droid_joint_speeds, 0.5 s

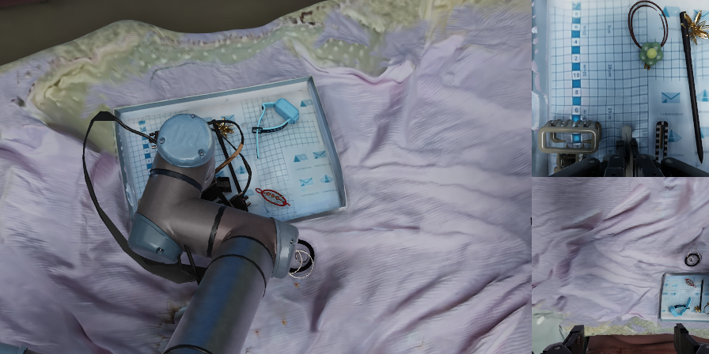R joints 45 -127 111 -94 -69 -40, 375 -333 456, 48 2 -88, 0 100 2, 88. L joints 61 -59 100 -133 -86 152, 618 115 62, 6 4 -100, 0 -100 -4, 8. Camera 126 94 1396, 36 -8 -93, -21 -98 0

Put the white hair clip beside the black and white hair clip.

[0.00, 0.00, 0.00, 0.00, 0.00, 0.00, 0.00, 0.00, 0.00, 0.01, -0.02, 0.00, 0.00, 0.74]
